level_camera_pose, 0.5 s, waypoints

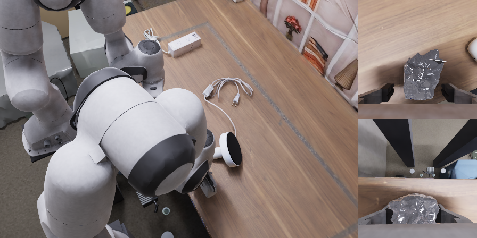R 55 985 366, 0 100 0, -46 0 89, 55. L -99 978 678, -1 100 -1, 11 -1 -99, 78. Camera 1004, 0 86 51, 100 0 0
R514746341500600500454500589055 L475744419499600499511499401078

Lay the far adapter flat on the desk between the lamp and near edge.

R514746341500600501454500589049 L476747419500600500511500401078
